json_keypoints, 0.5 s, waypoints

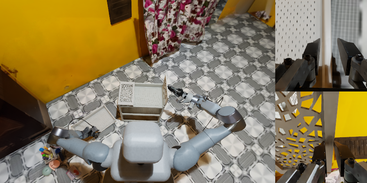R 557 -238 566, 53 85 0, 0 1 100, 14. L 331 410 52, 38 -44 -81, -77 -64 -1, 25. Camera -104 22 1591, 52 -1 -86, 1 -100 1
{"right": {"points": [494.0, -340.5, 566.2, 557.4, -238.6, 548.7, 557.3, -238.4, 582.6]}, "left": {"points": [286.1, 462.8, 150.0, 314.3, 395.8, 52.0, 348.5, 424.3, 52.5]}}

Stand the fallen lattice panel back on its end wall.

{"right": {"points": [493.8, -340.3, 560.1, 557.9, -238.9, 549.6, 557.8, -238.7, 569.6]}, "left": {"points": [285.4, 462.7, 150.2, 313.1, 395.5, 52.1, 347.8, 424.3, 52.6]}}
